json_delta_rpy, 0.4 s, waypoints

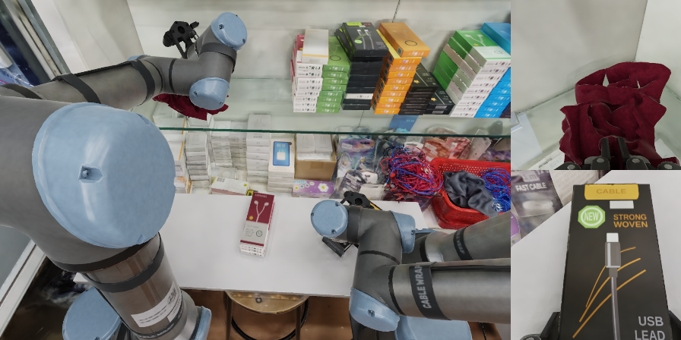R 294 -251 23, 36 -38 -85, -72 -69 0, 88. L 603 269 334, 42 63 -65, 83 -55 0, 11. Camera -119 -6 773, 66 4 -75, 4 -100 -2

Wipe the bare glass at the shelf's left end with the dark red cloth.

{"right": {"position": {"x": -0.1, "y": -0.2, "z": -0.2}}, "left": {"position": {"x": 1.9, "y": 2.3, "z": -4.9}, "rotation": {"roll": -1.4, "pitch": 0.9, "yaw": 0.9}, "grip": 0.00}}
